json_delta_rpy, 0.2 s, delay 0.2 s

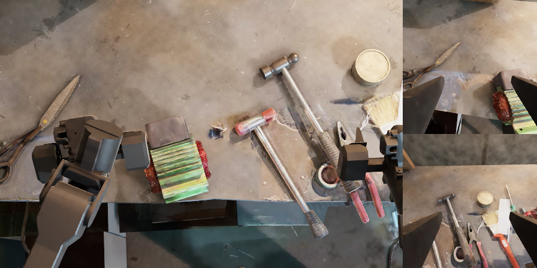R 349 -309 276, 78 2 -63, 0 -100 -3, 86. L 374 185 222, 58 4 -81, 9 -100 2, 86. Camera 153 11 1362, 19 -1 -98, -6 -100 0

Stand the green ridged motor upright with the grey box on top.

{"left": {"position": {"x": 1.9, "y": -10.3, "z": -4.1}, "rotation": {"roll": -0.3, "pitch": 1.2, "yaw": 0.5}}}
